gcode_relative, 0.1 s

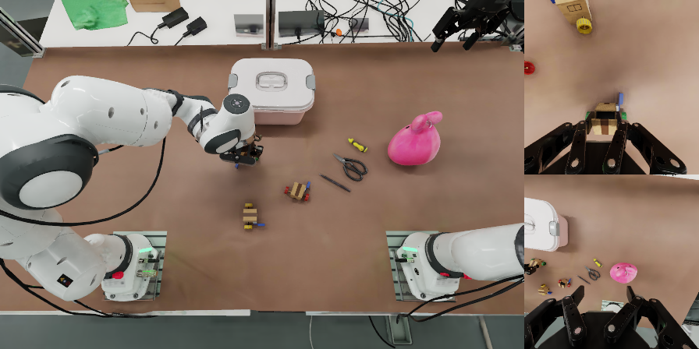R 511 -461 428, -13 2 -99, 10 -99 -3, 84. L 371 111 52, -1 0 -100, 21 98 0, 44. Camera -8 36 932, 32 1 -95, -1 -100 -1

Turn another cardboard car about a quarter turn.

T1 G91 G1 X0.0 Y0.0 Z0.0 A0.0 B0.0 C0.0 S84.2
T2 G91 G1 X0.0 Y0.0 Z0.0 A-0.1 B-0.1 C-0.1 S4.2
